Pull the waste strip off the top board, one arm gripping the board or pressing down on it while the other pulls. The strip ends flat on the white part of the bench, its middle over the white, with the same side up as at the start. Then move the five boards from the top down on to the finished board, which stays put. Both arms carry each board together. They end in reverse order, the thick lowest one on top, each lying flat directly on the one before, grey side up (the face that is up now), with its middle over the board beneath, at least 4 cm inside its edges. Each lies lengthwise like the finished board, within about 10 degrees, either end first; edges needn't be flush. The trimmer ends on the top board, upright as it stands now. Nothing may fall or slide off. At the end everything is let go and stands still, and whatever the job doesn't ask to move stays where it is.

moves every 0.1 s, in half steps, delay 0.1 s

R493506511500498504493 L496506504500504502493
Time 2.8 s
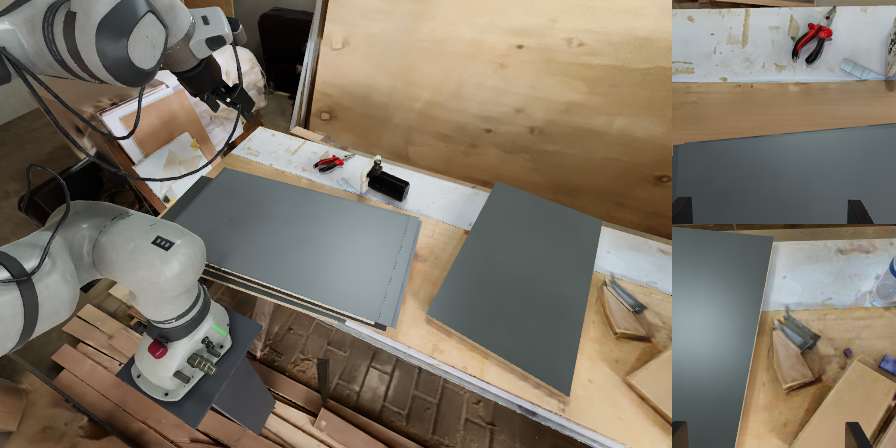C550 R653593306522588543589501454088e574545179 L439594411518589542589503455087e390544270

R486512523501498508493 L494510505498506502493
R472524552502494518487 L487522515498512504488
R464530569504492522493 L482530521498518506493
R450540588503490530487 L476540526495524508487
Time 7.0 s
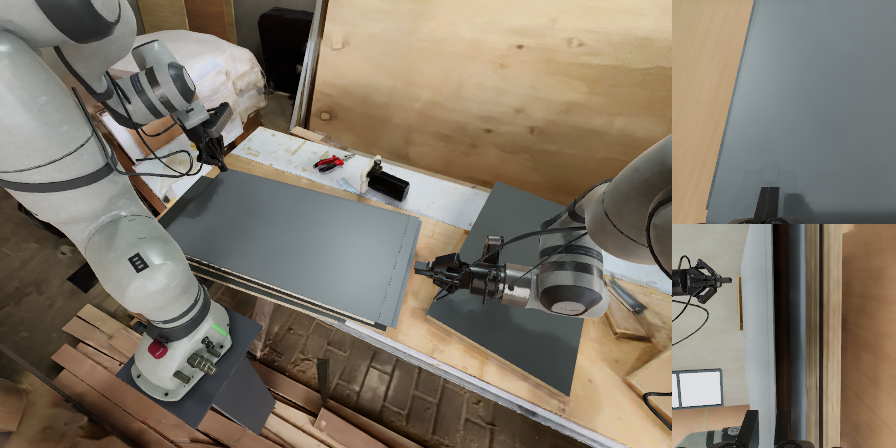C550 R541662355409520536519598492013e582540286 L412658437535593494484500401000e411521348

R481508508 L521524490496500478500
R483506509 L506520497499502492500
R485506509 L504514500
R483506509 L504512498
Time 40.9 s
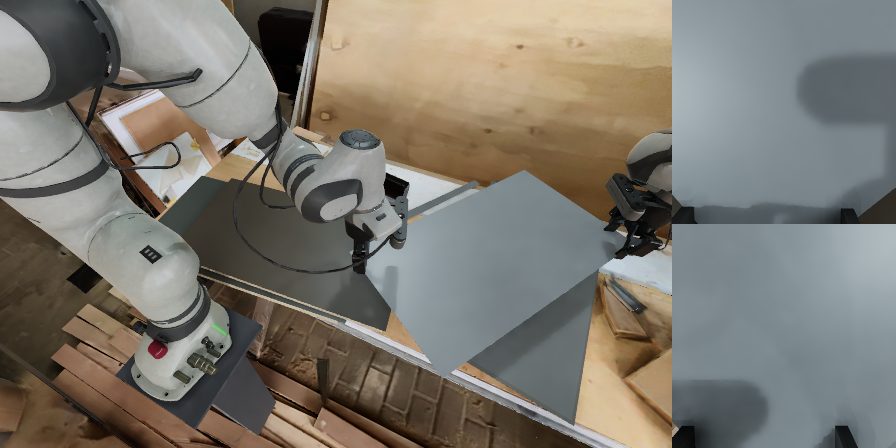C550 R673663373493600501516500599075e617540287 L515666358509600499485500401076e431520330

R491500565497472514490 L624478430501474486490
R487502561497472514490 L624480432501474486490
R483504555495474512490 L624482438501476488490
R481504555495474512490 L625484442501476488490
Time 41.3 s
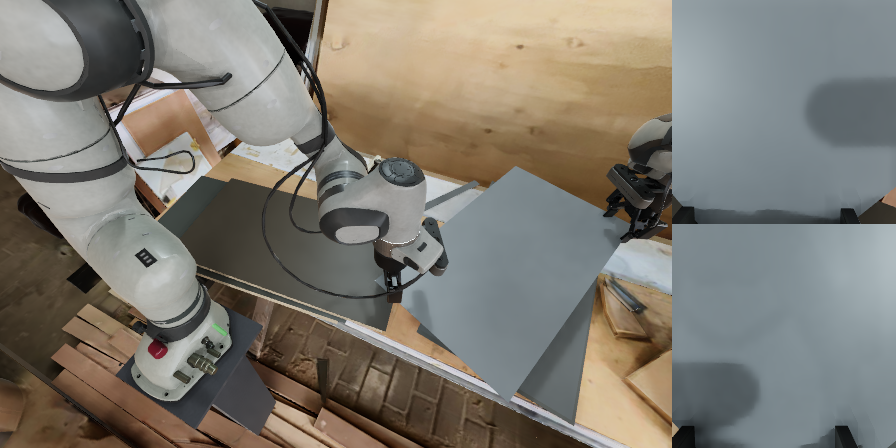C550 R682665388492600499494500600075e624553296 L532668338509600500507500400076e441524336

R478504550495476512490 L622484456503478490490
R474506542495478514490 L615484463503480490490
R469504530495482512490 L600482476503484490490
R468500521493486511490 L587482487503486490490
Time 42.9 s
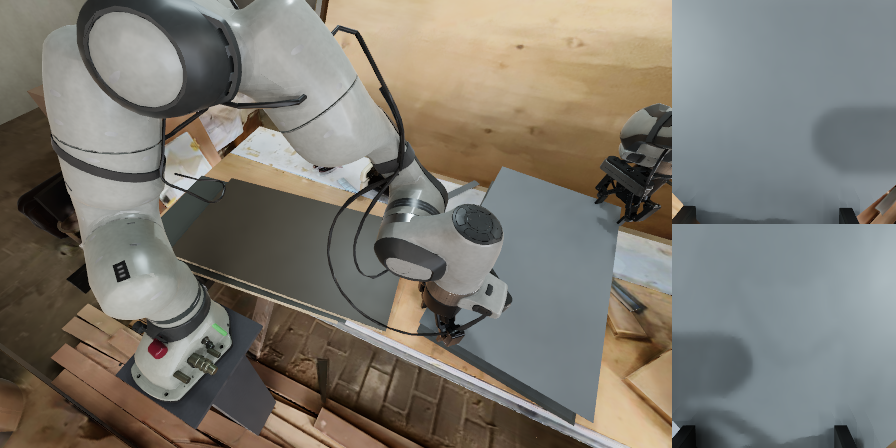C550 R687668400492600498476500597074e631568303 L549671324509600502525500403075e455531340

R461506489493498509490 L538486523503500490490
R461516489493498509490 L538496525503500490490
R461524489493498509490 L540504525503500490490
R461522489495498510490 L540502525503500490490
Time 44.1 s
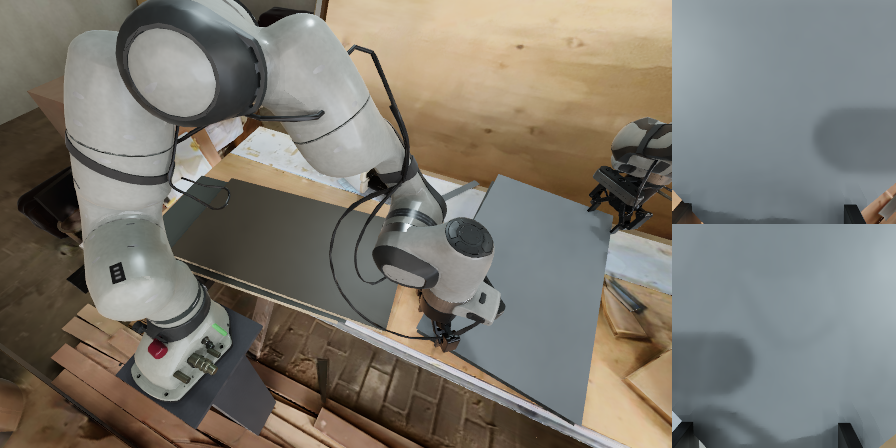C550 R690674401494600498476500597088e632572304 L547678324507600503524501403089e458534341

R533474517503500486500 L482464497495500516500
R500446500 L495436508
R468434469500506502500 L477436532500508498500
R454454446500512502500 L458454547500514500500
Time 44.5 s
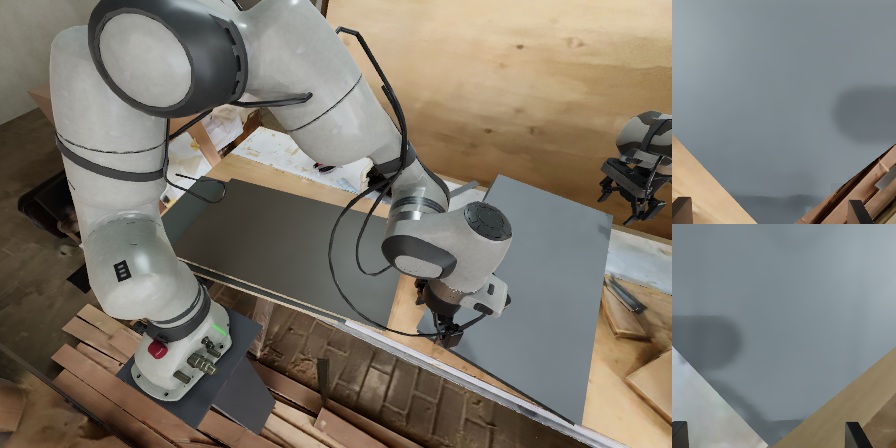C550 R691664400499600500480500598088e628563301 L543667327500600501521501402089e451529340

R431486416500516500500 L442468575498516500500
R416490405500520500500 L434464591498520498500
R403494390502524500500 L423476602500524498500
R403498390502526500500 L419492600500526498500
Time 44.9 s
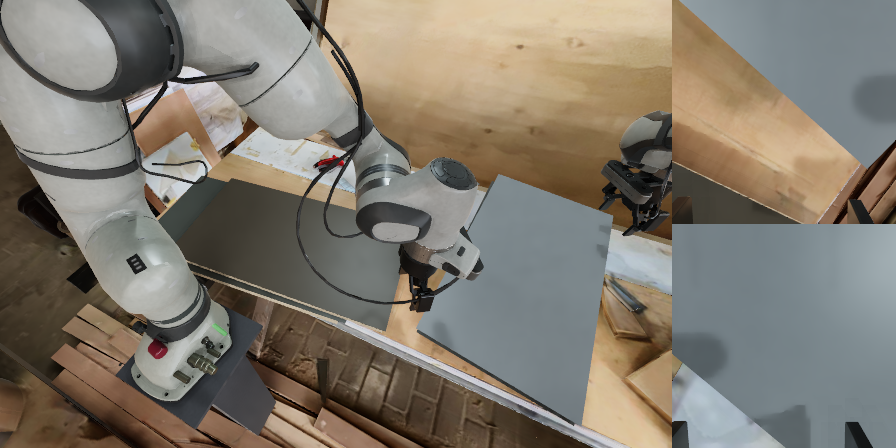C550 R673662379498600500496500600088e619543288 L529662347501600500504500400089e438523335

R401504391502524500500 L419504600498526498500
R398502397502524500500 L421500604498524496500
R396498403502524500500 L417498599498524498500
R396500405502524500500 L416500595498526498500
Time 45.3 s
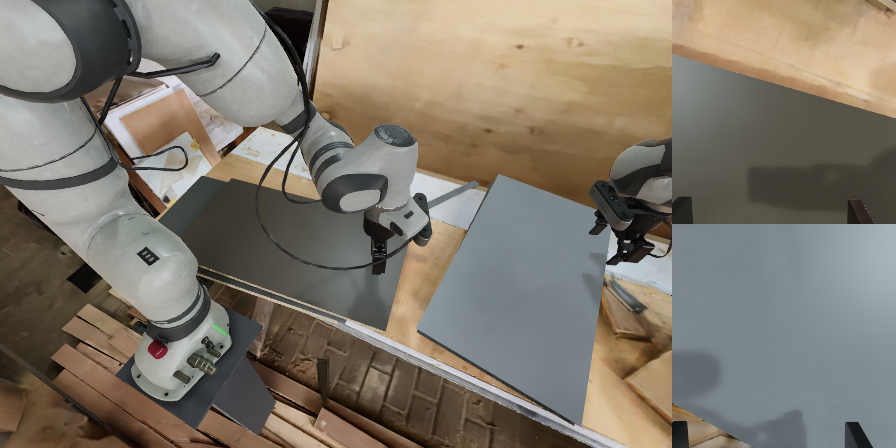C550 R652662358497600501515499599088e611528271 L512662368502600499485499401089e430520332

R395500415502526500500 L414500595500526498500
R392502419502526500500 L412498595500526496500
R388500428502524500500 L410498589500526498500
R385500434502524500500 L408500587498524498500
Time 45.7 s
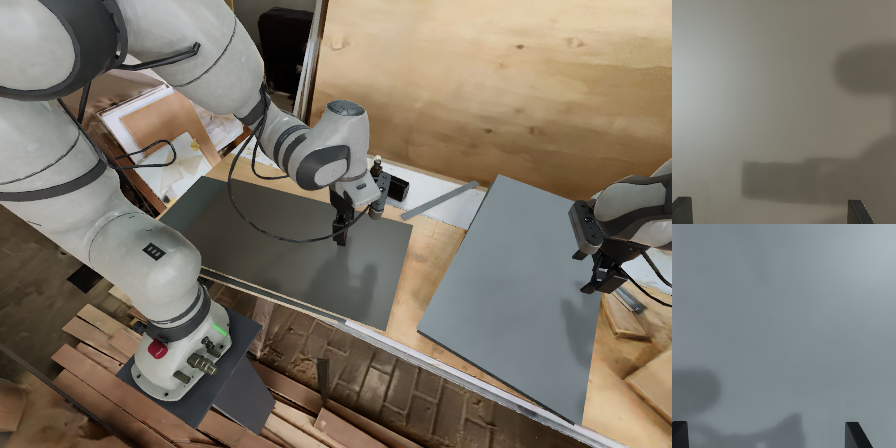C550 R631662343497600502532499595088e607521256 L496662386504600498468499405089e425519331

R382500442502524500500 L405500584498524498500
R380500448502524502500 L403500582498526498500
R375500455502526502500 L399498578500526498500
R371500461500526502500 L399498574500526498500
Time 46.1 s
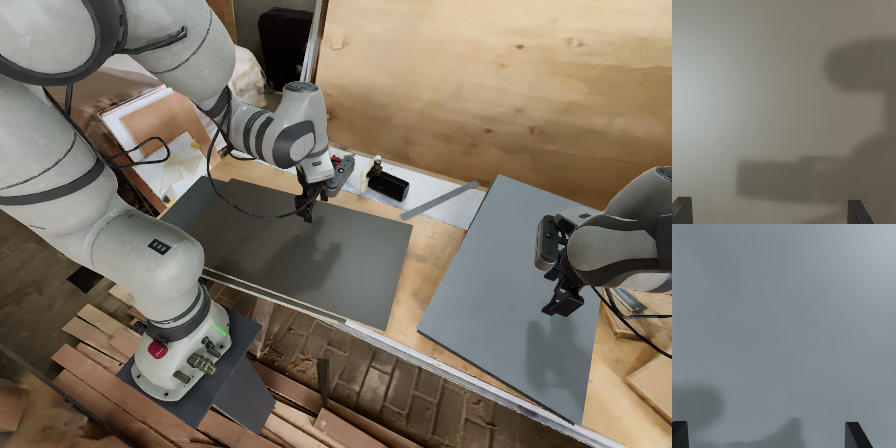C550 R606662332496600503549499587088e603518243 L476662404505600497451499413089e422519333

R366500471500526502500 L394498571500526500500
R365500477502526502500 L392500571498524500500
R363502483502524502500 L392502571498524500500
R361506484502524502500 L392506569498526498500
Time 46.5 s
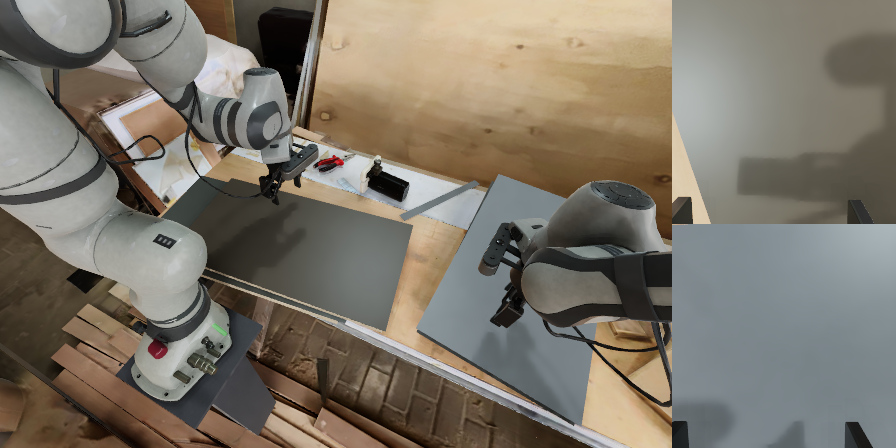C550 R577662326496600505565499576088e599518240 L453662419505600495436500423089e418519338

R358508492502526502500 L390508565498526498500
R358512498500526502500 L388508563498526498500
R353512502500526502500 L386510563498526500500
R353514506500526502500 L385510561498526500500
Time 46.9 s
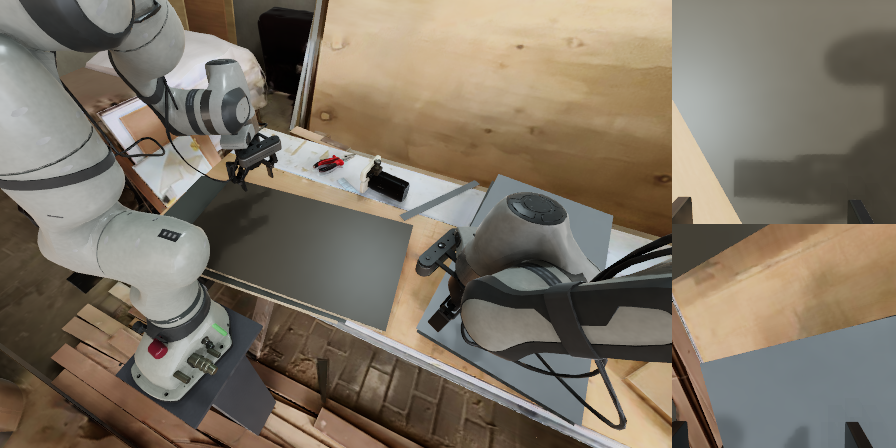C550 R543664325495600506580500560088e591520248 L426664435505600494420500439089e415521348

R369516507502522500500 L397512554498522500500
R385516506500520500500 L410512549498520498500
R421510507500514500500 L441510533500514498500
R446506503500508500500 L460506523500508498500
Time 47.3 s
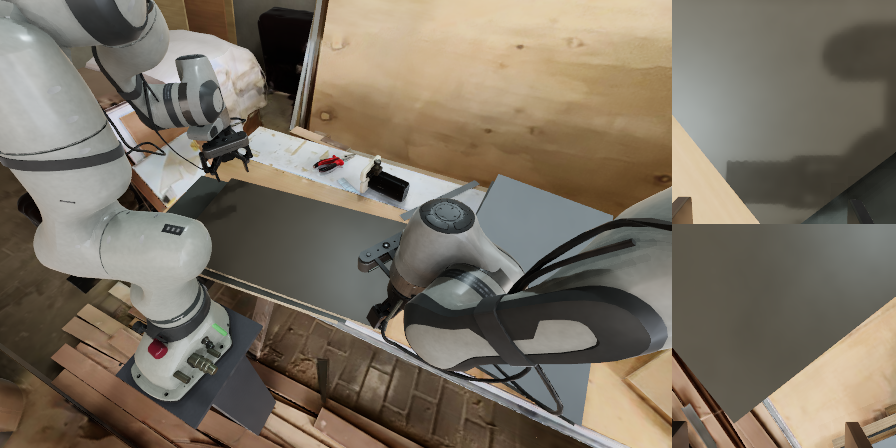C550 R522666326495600507587500550088e586522256 L410666443505600493414501449089e412523355

R480502502 L485502507
R494502499 L496500502
hold
hold
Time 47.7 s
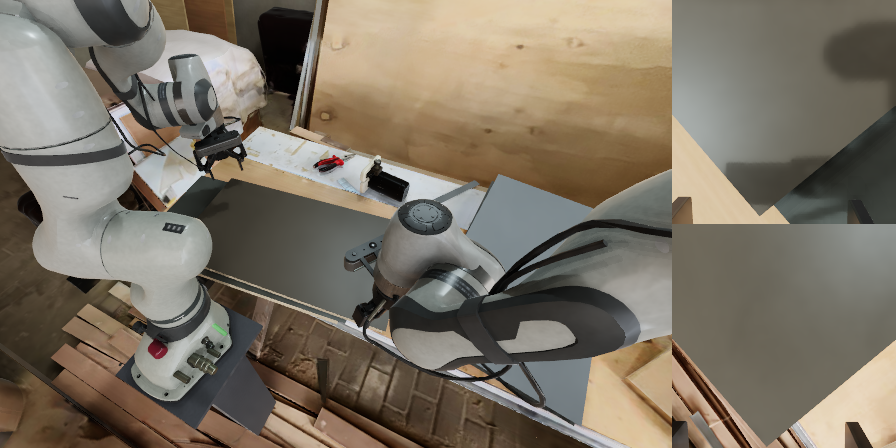C550 R520667326496600507587500549088e583525261 L408667444505600492413501451089e412525359

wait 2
R500524498 L502520500498502502500
R501548494 L504540498
R500558498 L502556502
R500550502 L500552504
R498528506502500500488 L502530500502500502488
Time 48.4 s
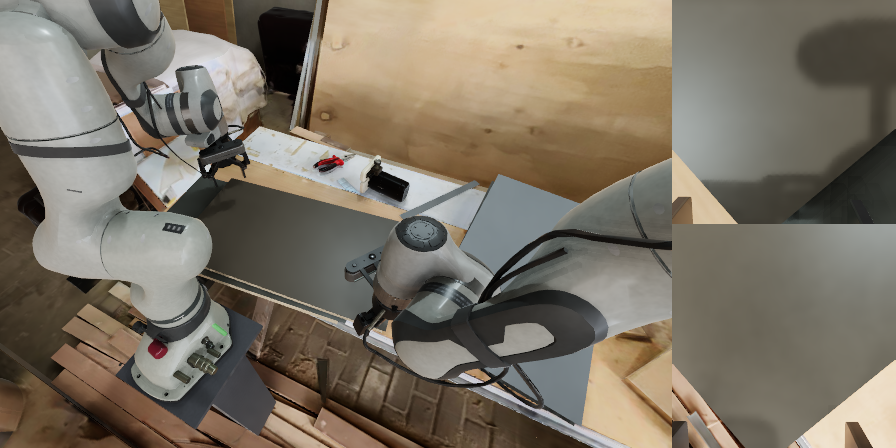C550 R520677325496600507587500549087e581527266 L408677444504600491412500452087e412527363

R493516507500500500488 L504516498502500500488
R495504512500500500490 L503504492500500500491e486498497
R499500514 L499502488500498500500e482496495
R499500512 L497500490
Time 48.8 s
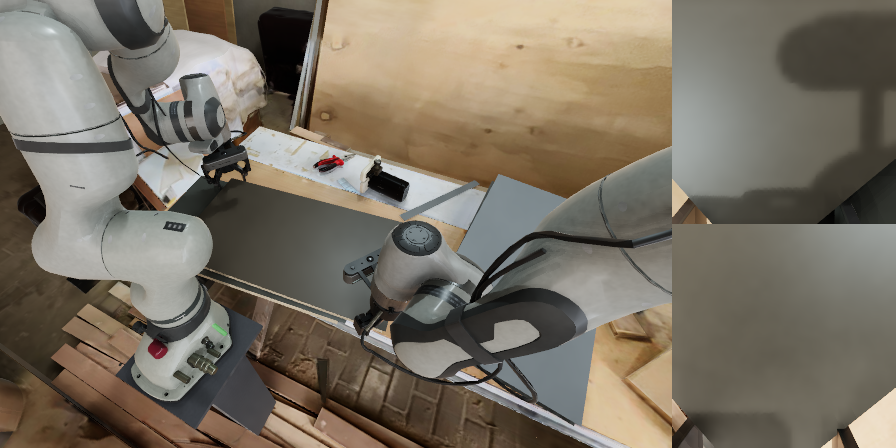C550 R519678327496600507587500549076e580529269 L409678442505600491413500451076e412528365

R495500510 L503500490
R491498509502498500500 L511502491
R491496511 L507502489498500500500
R491494513502500502500 L509502485
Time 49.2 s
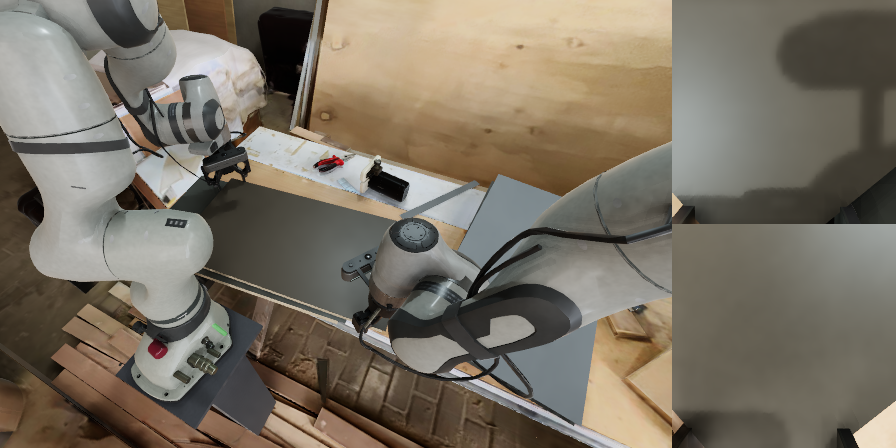C550 R519678328496600507587500550076e579529269 L410678441504600492413500451076e410528364

R487492517504500504500 L509504483496500500500
R482490523503500506500 L514504477e488498495
R478488526505500506500 L516506473494500499500e488498495
R475488530505500506460 L518506471492500499460
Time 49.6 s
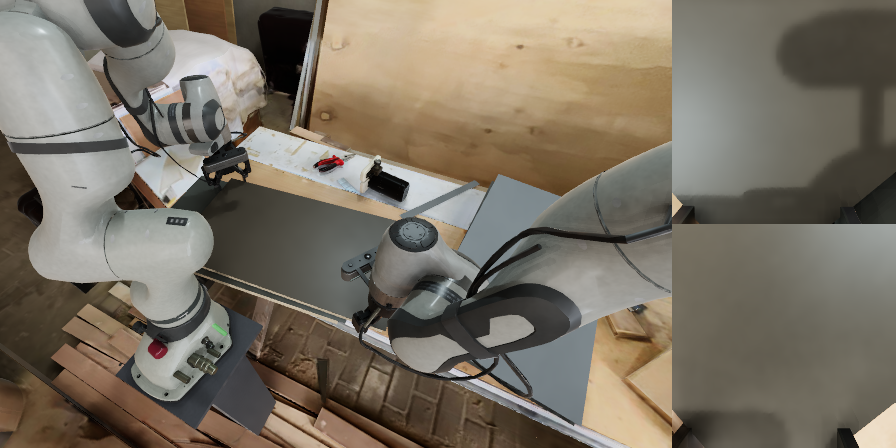C550 R519678328496600507587500550076e579529269 L410678441504600492413500451077e410527364

R473486530507500507460 L523506470492500497460
R469482534507500509460 L525504470492500497460
R467480537509500509490 L527504468492500497490
R465474539509500509490 L527498468492500497490
R465470539509500509490 L527494468492500497490
R465462539509500509490 L527486468492500497490
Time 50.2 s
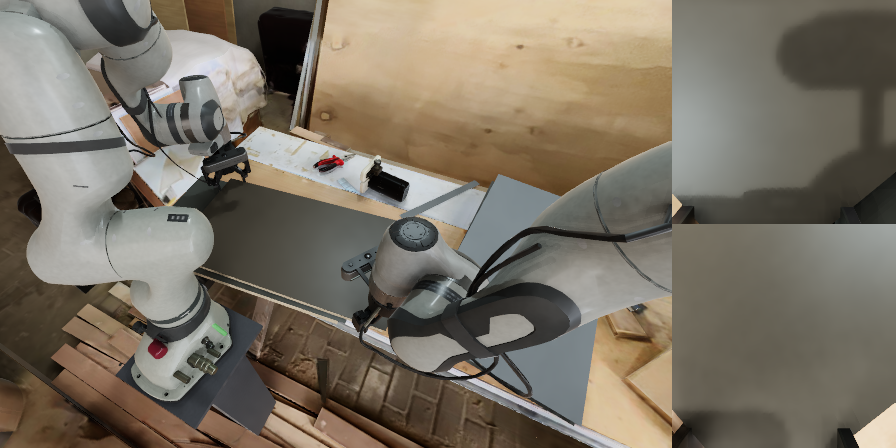C550 R519678328496600507587500550076e580529269 L410677441504600492413500451076e409527363

R465454537509500509490 L529482468490500497490
R467446535509500509490 L527474466490500497490
R467442533509500509490 L527472468490500497490
R467448531507500509490 L527472470492500499490
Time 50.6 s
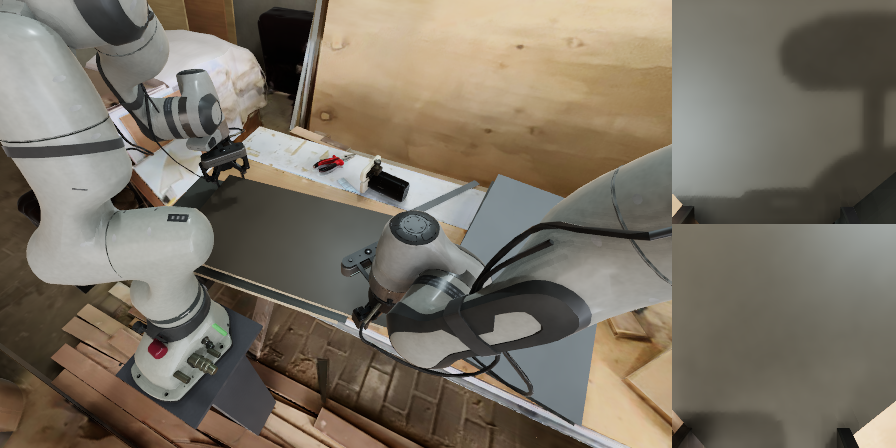C550 R519673329496600508587500550076e581527266 L409673441505600492413500451076e409526361

R470454528507500509490 L524478472492502499490
R470466528507500509490 L524490472494500499490e498492482
R471472530507500509490 L524496472494500498490
R469476530507500509490 L522500472494500498490
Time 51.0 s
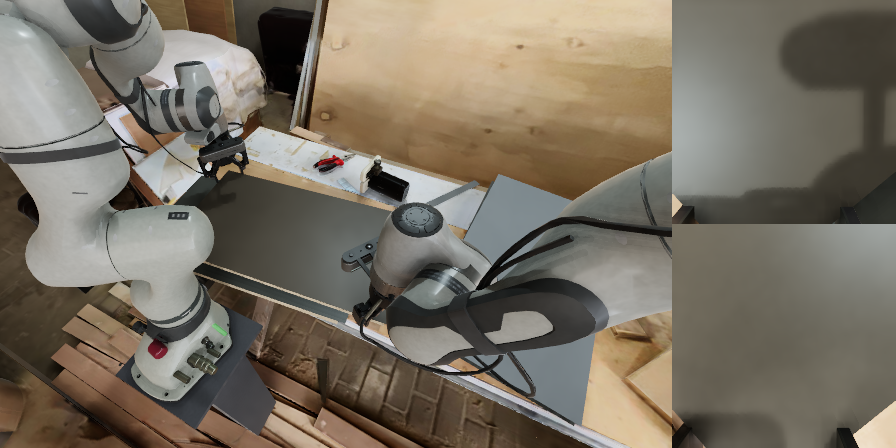C550 R519671329496600508587500550076e582526264 L410670441504600491413500451076e409525358

R467476531507500509490 L524500474494502498490
R467476531507500509490 L526498476494502498490
R467476531507500509490 L526500476494500498490
R467476531507500509490 L526500476494500499490
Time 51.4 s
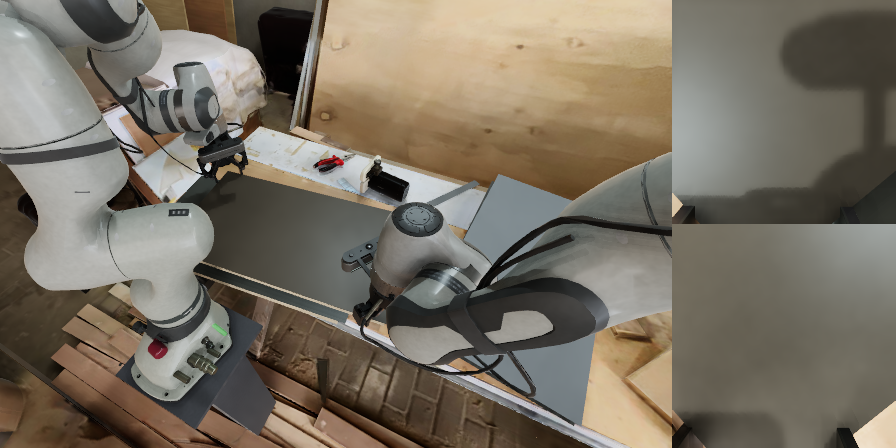C550 R519671329496600507587500550076e582526264 L410670441504600491413500451076e408525358

R467476531507500509490 L524500476494500499490
R473474532509500509490 L532498475494500499490
R479470532509500509490 L540496473492500497490
R497464534509500509490 L560490473492500497490
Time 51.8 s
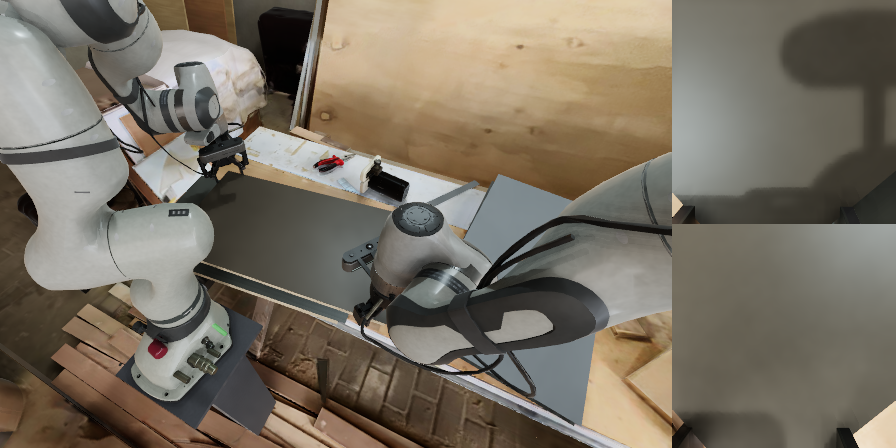C550 R520671328496600507587500549076e583525263 L411670441504600492413500451076e409524357

R511458533509500509490 L577486472492500497490
R531454533509500509490 L599482472492502499490
R543450534509502509490 L613480471492502499490
R559450535511500509490 L625480470492500499490
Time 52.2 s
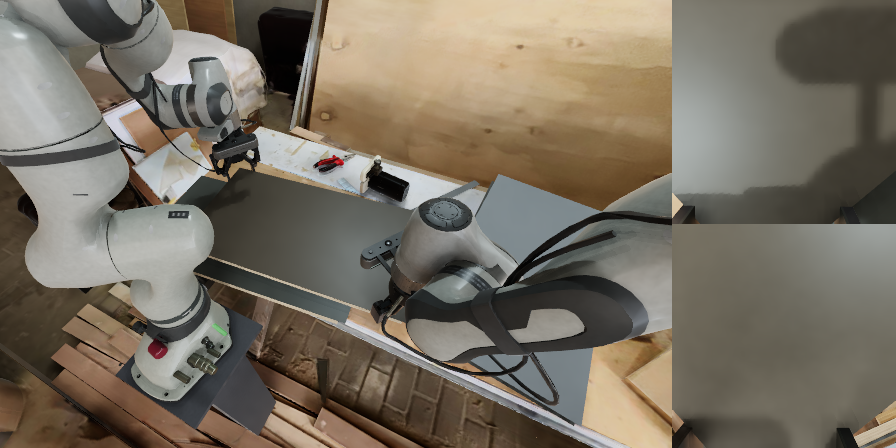C550 R533667328497600507587500549076e587522256 L425666442504600491412500452076e412524356

R567452538511500509490 L629480467494500499490
R571456538511498509490 L630484463494498499490
R571460540511496507490 L626488462494498498490
R571464544511496507490 L620492462494496498490
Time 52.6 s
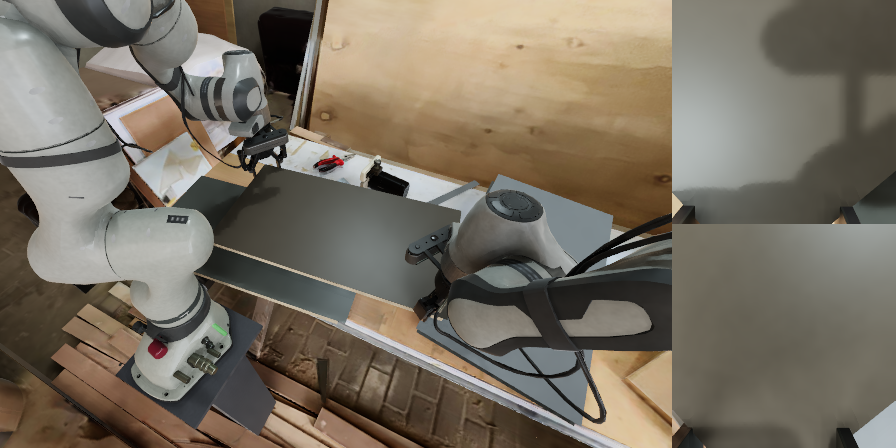C550 R558663329496600507587500550075e594519246 L448663441504600492413500450076e417524355

R570466546511494507490 L618496460494496498490
R572470548510492505490 L614498455494494498490
R572472550510492505490 L610498453494492498490
R572476552510490505490 L603498448496490498490
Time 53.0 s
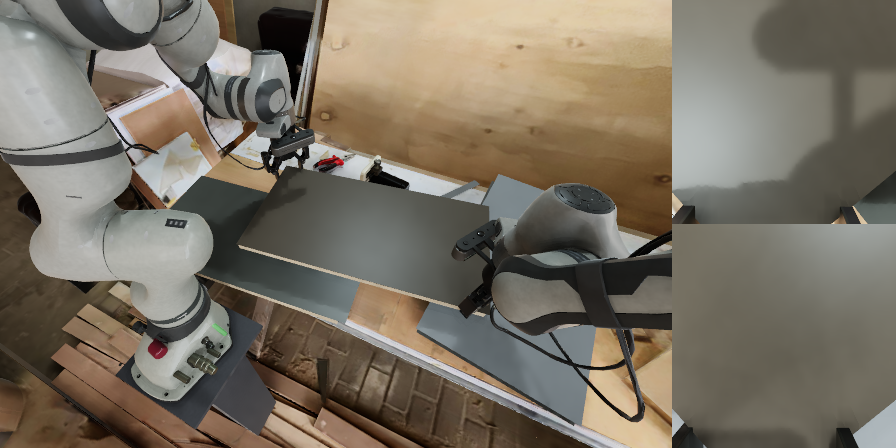C550 R577662331496600507584500554075e598518242 L462662437505600492416500446076e420524356

R574478550510488503490 L601500444496490498490
R572476552510486503490 L597498440496488498490
R570476554508486503490 L591498439496486498490
R569478560508482503490 L588496433498484498490
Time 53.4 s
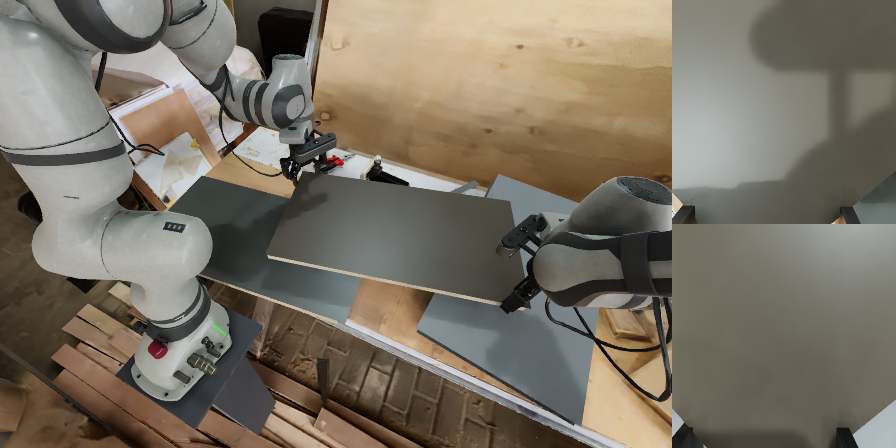C550 R602662335494600506578500563075e602519245 L477663429505600492422499438076e423524354

R567482560508482503490 L586494429498482496490
R565484560506480502490 L585492425498482496490
R559484559504480502490 L585492423498482496490
R557484563504478504490 L585490421500480496490
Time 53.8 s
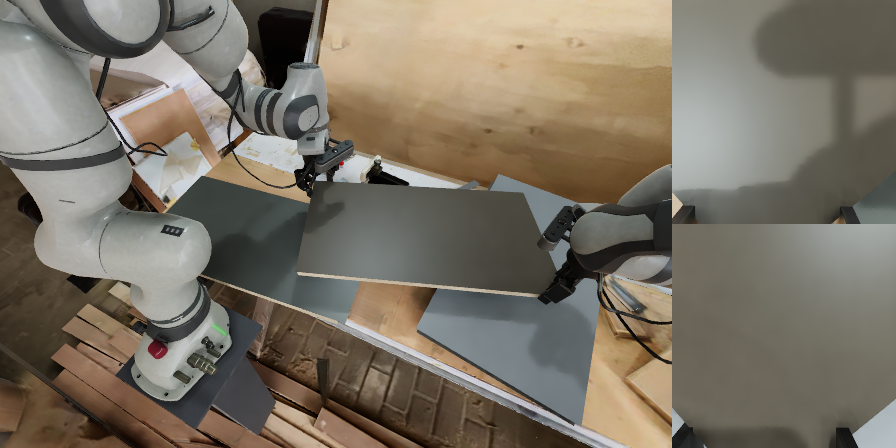C550 R621662340494600505570500571075e605520251 L485663419506599492430499429076e425523350

R555486565504476504490 L585488417500478496490
R551486566503474506490 L586488411501476494490
R546486570503474506490 L588488411501476494490
R542488574503472506490 L590486407503474492490
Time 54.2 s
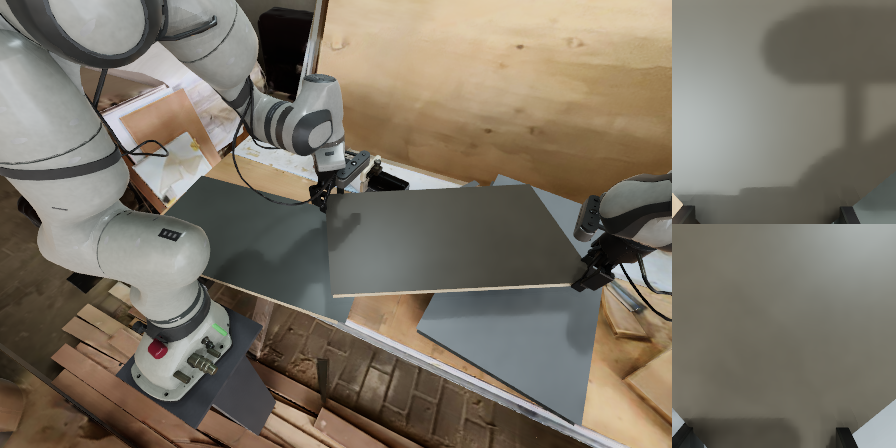C550 R642662350493600505557500582075e610523262 L494663404507600494443499418076e427521342

R538490573501472508490 L592484403503472492490
R532490575501470508490 L597482402503472492490
R526490572501472510490 L598480404503472490490
R516488570501472510490 L602478408503474490490
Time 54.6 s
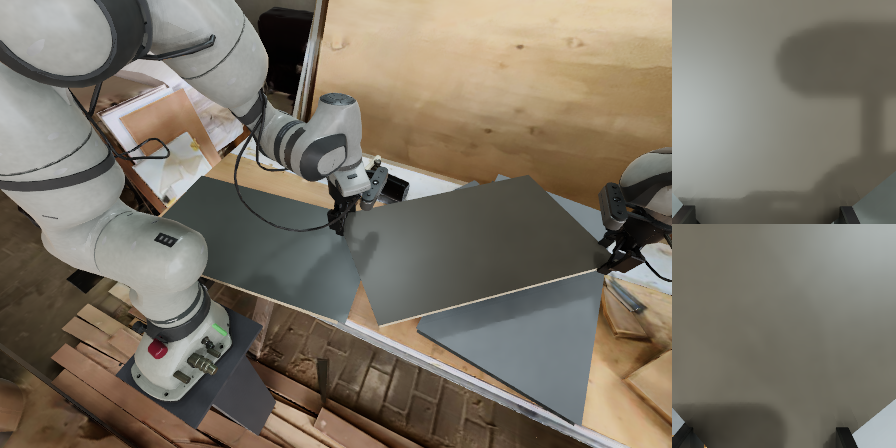C550 R662662363492600503536500593075e616531275 L506663382508600496463499407076e429520334

R508490569499472510490 L602476408503472488490
R502492568499472510490 L604476412503474488490
R498494566499472512490 L607478417503474488490
R495496560497474512490 L611478421503474488490
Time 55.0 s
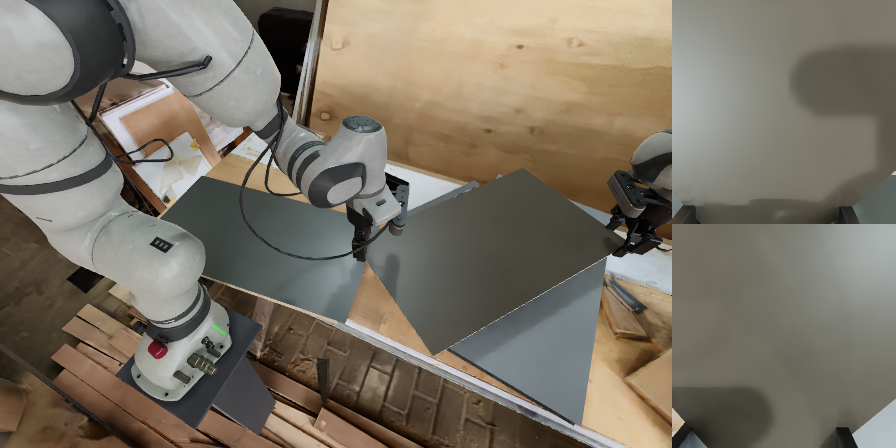C550 R672662374492600502519500598075e621539284 L515663365508600498481499402076e431520331

R493498556497474512490 L615480421501474486490
R485496555497474510490 L614480427501476486490
R484498551495474512490 L614482429501476486490
R482500549495474512490 L618482434501476488490
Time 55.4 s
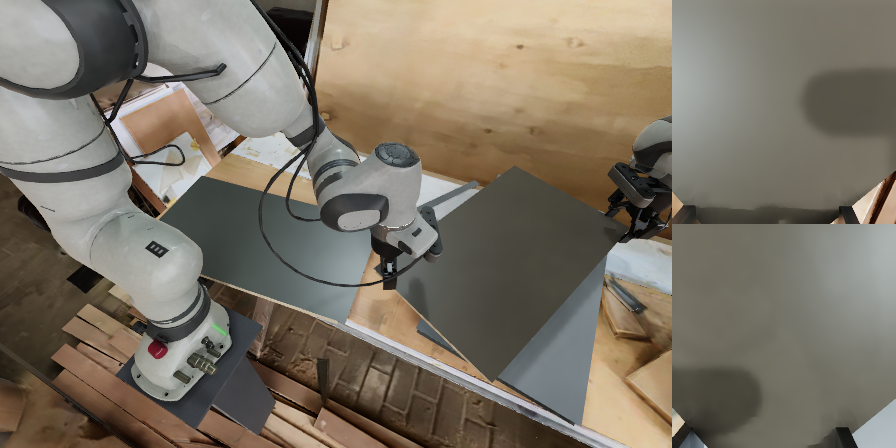C550 R680663385492600500499500600075e627549292 L528665346509600499500499400075e437522336

R480502546495476512490 L618484438503476488490
R475502540495478512490 L613484449503478488490
R471500534495480510490 L608484457503480488490
R470498522493484509490 L595484474503484490490
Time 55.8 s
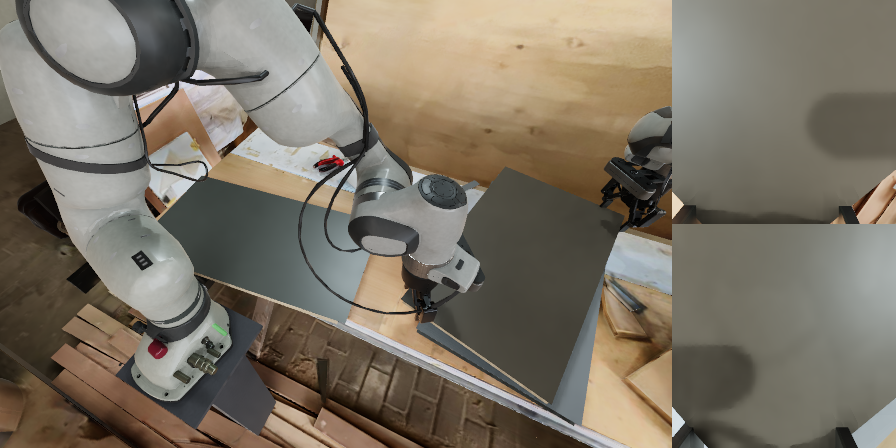C550 R685666395491600498482500598075e632560298 L542667330509600500517499401075e446527341

R471496516495488510490 L584484483503488490490
R467494505493492509490 L566482500503492490490
R468494501495496510490 L553480508503496490490
R464492495495498510490 L545478516503498490490
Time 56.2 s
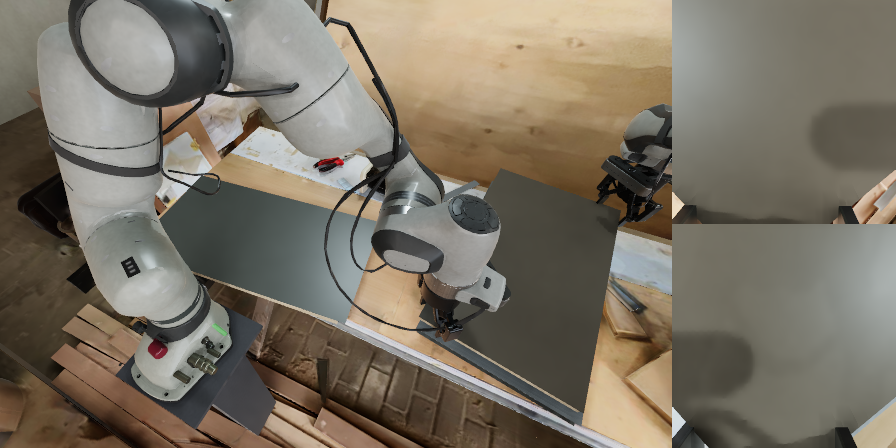C550 R686667399492600498476500597074e633565301 L548668324509600501524499403075e452530342

R465492491495500510490 L541478519503500490490
R465492491495500508490 L538478521503500492490
R465492491495500508490 L538478521503500492490
R465492491493500507490 L538478521503500490490
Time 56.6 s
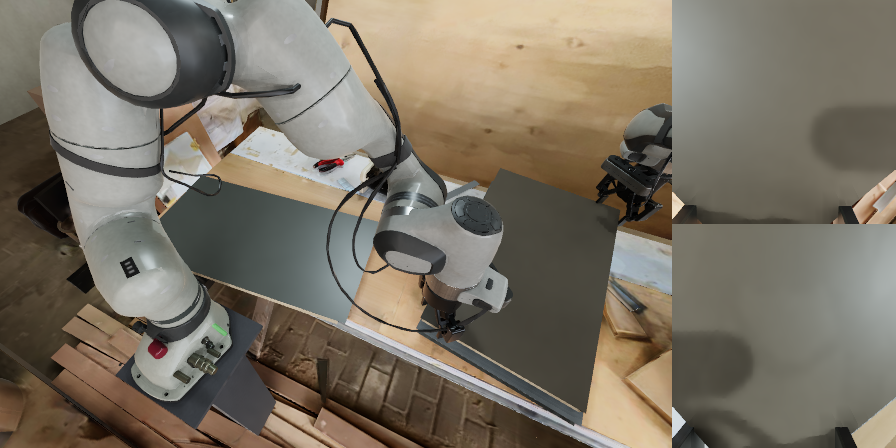C550 R686667399492600498476500597074e634566301 L549668324508600501524499403075e453531342

R465492489493500509490 L539478519503500490490
R465490489493500509490 L539478519503500490490
R465492489495500508490 L536478521503500490490
R465490489495500508490 L536478521503500490490
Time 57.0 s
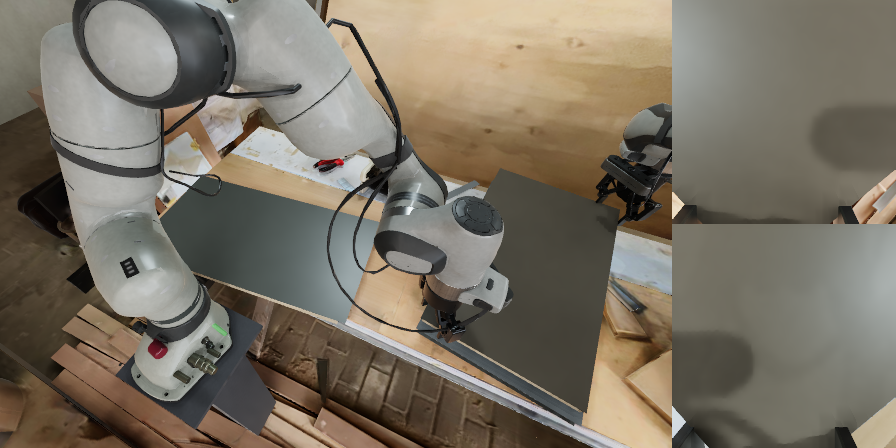C550 R686667399491600498476500597074e634566301 L549668324509600501524499403075e453531342

R465492489495500508490 L536478521503500490490
R465490491495500508490 L538478521503500490490
R465490491495500508490 L538478521503500490490
R463500491493500509490 L538486521503500490490
R463510489493500509490 L540494521503500490490
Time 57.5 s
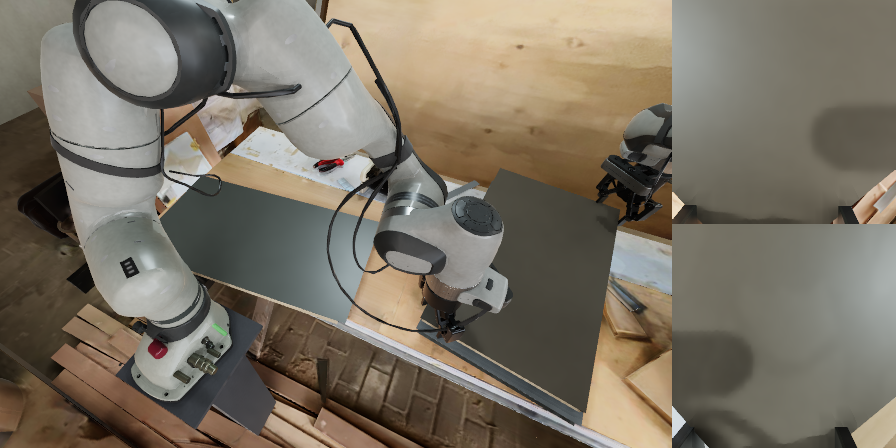C550 R686667399491600498476500597074e634567301 L549669324509600501524499403075e453531342

R463516489493500509490 L540500521503500490490
R465512489495500508490 L540498521503500490490
R465504491495500508490 L538492521503500490490
R467502491495500508490 L538488521503500490490
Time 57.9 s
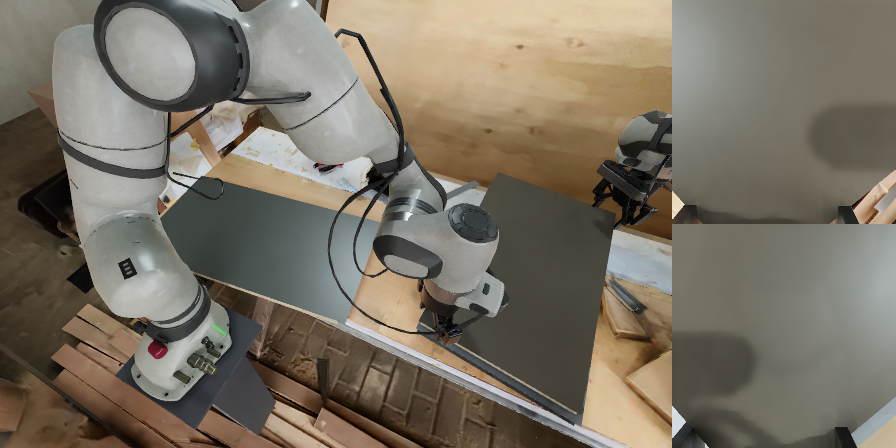C550 R686671399491600497476500597074e634568302 L549673324509600501524499403075e455532343

R488496497498500504514 L517492509502500494514
R512494505500500500500 L496498498502500498500
R517492507503500490515 L486494495499500510514
R521492510506500480510 L475498492496500522507
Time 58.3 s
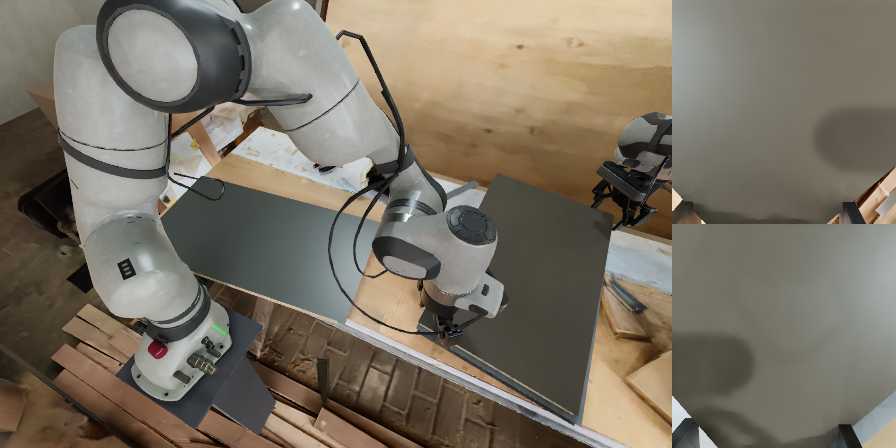C550 R689670400494600498475500597087e634567302 L547673324507600502524500403089e455532343

R502472500503502486500 L486466497495500516500
R491440493 L498438506
R474432476500506500500 L473438530500508498500
R453452462500512500500 L454454546500512498500
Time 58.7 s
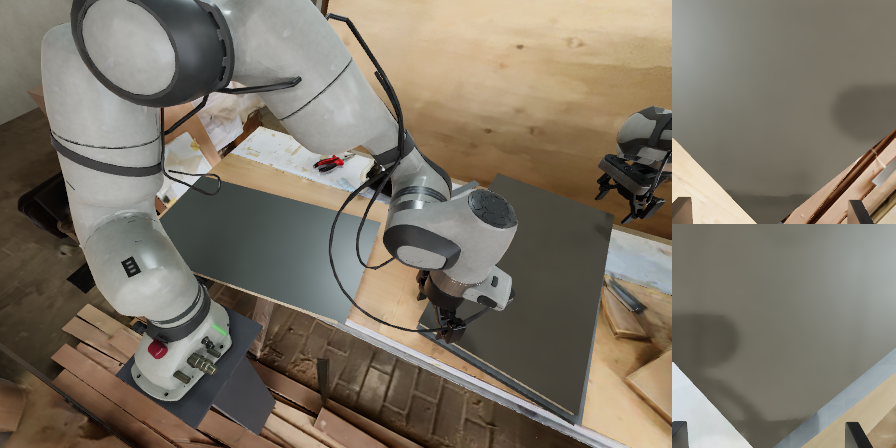C550 R686660398499600500479500598088e628557297 L543662327500600500520500402089e447528340

R414482447500516500500 L434468575498516498500
R401486436500520500500 L424466592498520498500
R392492423502524500500 L411476601498522498500
R388498422502524500500 L409494599498524498500
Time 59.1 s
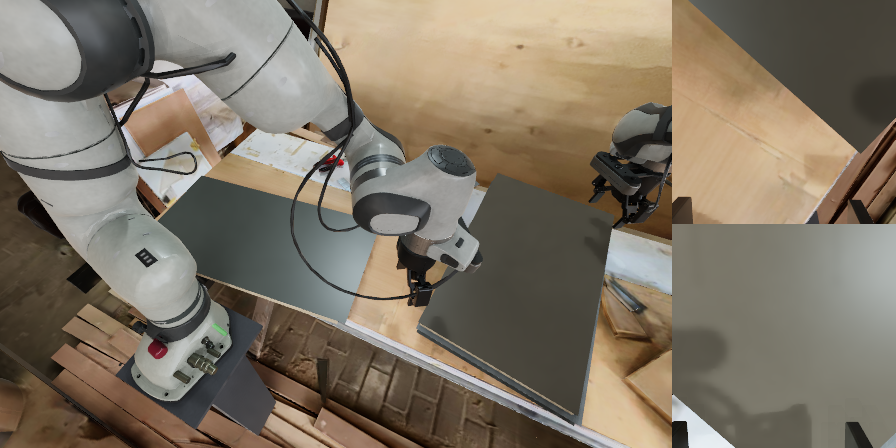C550 R664657385498600500494500600088e619541287 L527657347501600499505499400089e434521331

R384502424502524500500 L407504601498524498500
R386500428502524500500 L409502603500522496500
R385498432502524500500 L407498601500522496500
R385498432502524500500 L406500596500524498500
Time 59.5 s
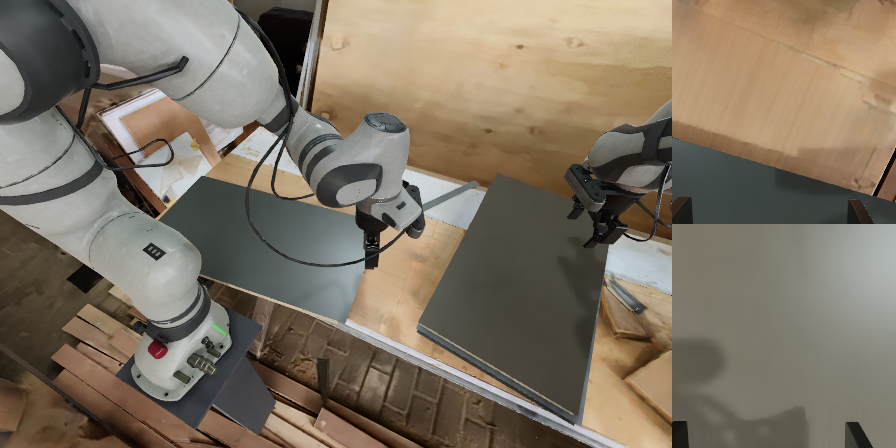C550 R642658372497600501510500599088e611530275 L509657366502600498490499401089e426519323

R383500436502524500500 L404500596498524498500
R383500436502524500500 L404500596498524498500
R382498442502524500500 L400500592498524498500
R382498446502524500500 L400500590500524498500
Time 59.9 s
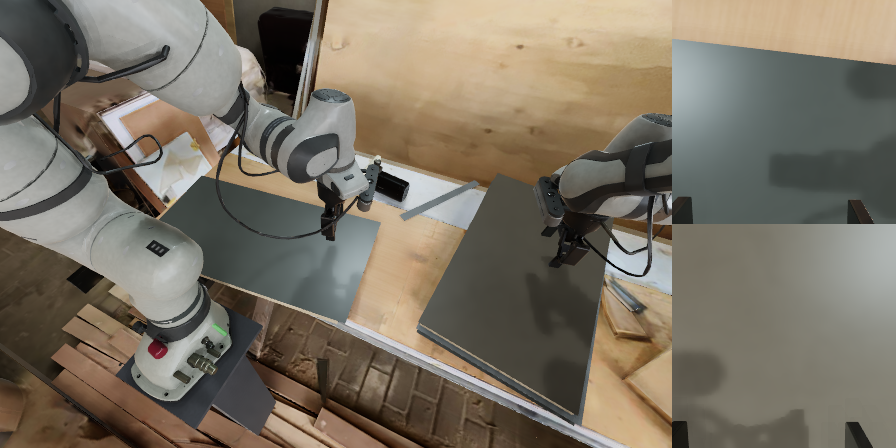C550 R614657358496600502530499595088e604523261 L486657389503600496469497405089e421518322

R378498448502524500500 L396498588500524498500
R378500450502524500500 L393500585500524498500
R377500454502524500500 L391500583500524498500
R377500458500524500500 L389500579500524500500
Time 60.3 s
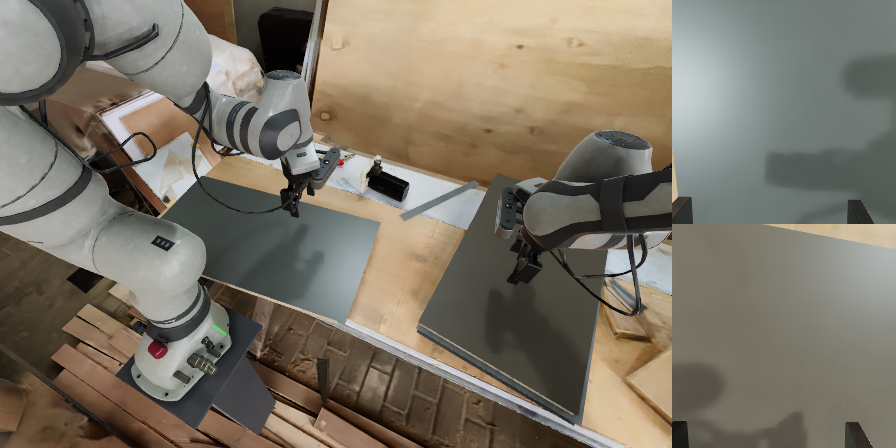C550 R591657348496600503545499589088e599520254 L466657404504600496455498411089e418518325

R375498461500524502500 L389502577498524500500
R374498465502524502500 L389500577498524500500e482500545
R372500467502524502500 L385504577498524498500
R370506469502524500500 L384506573500524500500
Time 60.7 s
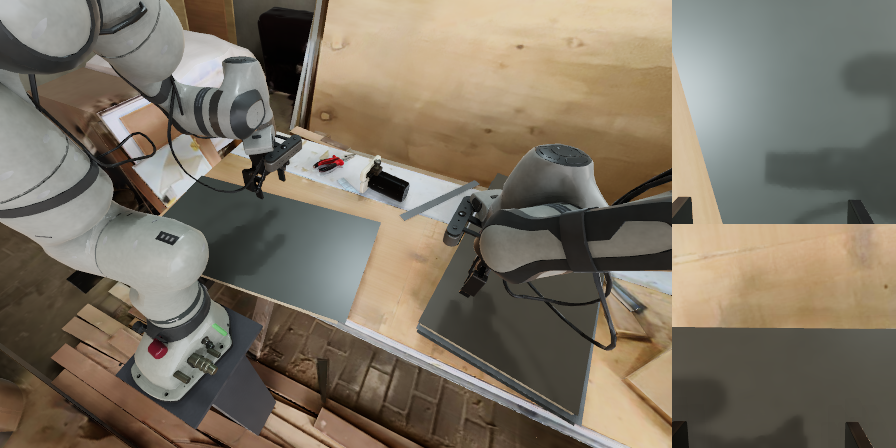C550 R563657340496600504560499580088e595520251 L442657421504600495439498420089e415518333

R370510473502524502500 L384512569498524500500
R371516477502524502500 L382514568498524500500
R371522481500524500500 L378520566498524498500
R367524483500524500500 L376524566500524498500
